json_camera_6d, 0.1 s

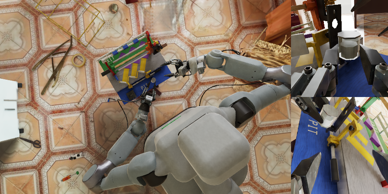R 108 -159 1157, -91 14 40, -35 -78 -52, 70. L 45 -95 1168, 30 -95 10, 95 31 8, 26. Camera 1533, 0 -5 -100
{"right": {"position": [0.108, -0.159, 1.157], "rotation": [-0.239, 0.607, -0.758, -0.350, -0.782, -0.516], "gripper": 0.070}, "left": {"position": [0.045, -0.095, 1.168], "rotation": [0.110, -0.071, -0.991, 0.947, 0.311, 0.083], "gripper": 0.026}}

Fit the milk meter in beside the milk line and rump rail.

{"right": {"position": [0.108, -0.159, 1.157], "rotation": [-0.239, 0.607, -0.758, -0.349, -0.782, -0.516], "gripper": 0.070}, "left": {"position": [0.048, -0.100, 1.177], "rotation": [0.057, -0.082, -0.995, 0.958, 0.284, 0.031], "gripper": 0.000}}
